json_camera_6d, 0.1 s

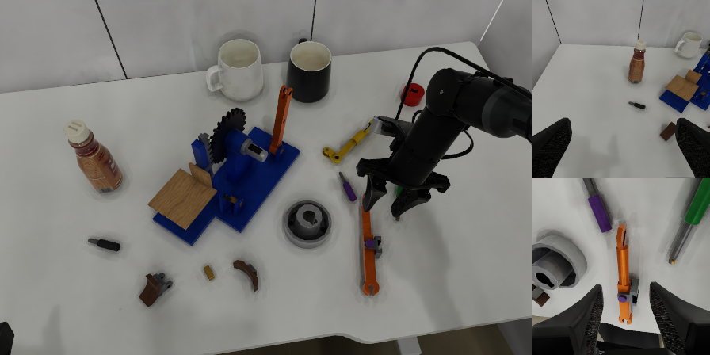R 189 45 690, -27 68 68, 96 18 20, 45. L -306 161 405, -10 -48 87, 99 -15 3, 100. Camera 687, 0 -50 -86
{"right": {"position": [0.189, 0.045, 0.690], "rotation": [-0.010, -0.708, 0.707, 0.964, 0.181, 0.195], "gripper": 0.045}, "left": {"position": [-0.306, 0.161, 0.405], "rotation": [-0.114, -0.864, -0.491, 0.989, -0.146, 0.028], "gripper": 0.100}}

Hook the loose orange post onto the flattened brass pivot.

{"right": {"position": [0.189, 0.045, 0.690], "rotation": [-0.010, -0.707, 0.707, 0.964, 0.181, 0.195], "gripper": 0.043}, "left": {"position": [-0.306, 0.161, 0.405], "rotation": [-0.114, -0.864, -0.491, 0.989, -0.146, 0.028], "gripper": 0.100}}
